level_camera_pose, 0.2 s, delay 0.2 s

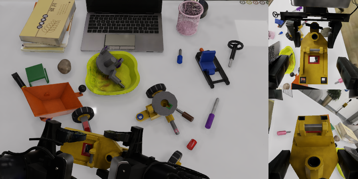R -62 594 228, -79 36 49, 19 -61 77, 74. L -119 526 191, 57 70 42, -20 62 -76, 77. Camera 726, 0 83 56, 100 0 0
R484648307421536549519439577074 L470632298557570542480562424077

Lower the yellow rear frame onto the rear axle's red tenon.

R484648307421536549519439577033 L471633299557570542480562424078
